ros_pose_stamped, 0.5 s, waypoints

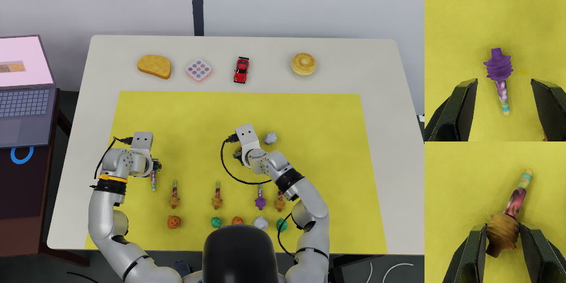R 410 -60 15, 56 20 -80, 34 -94 1, 29. L 346 211 61, 31 -9 -95, -10 -99 6, 45. Camera -10 42 972, 43 -1 -90, -2 -100 0
right_pose: {position: {x: 0.4101, y: -0.0599, z: 0.0152}, orientation: {x: -0.935, y: -0.165, z: -0.309, w: 0.050}}
right_gripper: {position: 0.0289}
left_pose: {position: {x: 0.3455, y: 0.2105, z: 0.0614}, orientation: {x: 0.985, y: -0.042, z: 0.161, w: 0.037}}
left_gripper: {position: 0.0454}

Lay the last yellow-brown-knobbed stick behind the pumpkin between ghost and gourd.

right_pose: {position: {x: 0.3504, y: -0.0510, z: 0.0500}, orientation: {x: -0.921, y: -0.178, z: -0.336, w: 0.085}}
right_gripper: {position: 0.0001}
left_gripper: {position: 0.0461}
